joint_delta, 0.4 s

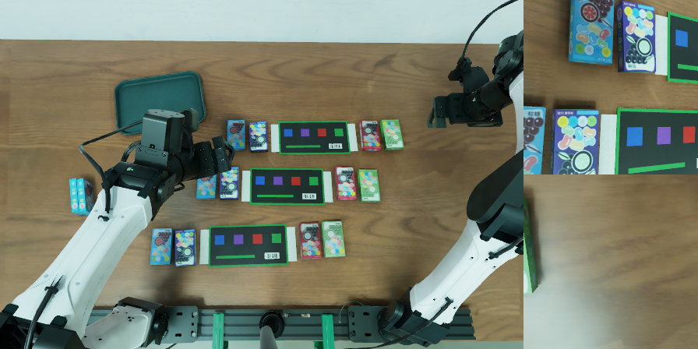R joints -21 128 114 -69 -3 -23, 436 -416 114, 15 1 -99, 2 -100 0, 90. L joints -14 80 50 -25 16 -26, 337 131 147, 51 -37 -78, 3 -89 45, 89. Camera 65 32 799, 33 -1 -94, 0 -100 1

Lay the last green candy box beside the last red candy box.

done
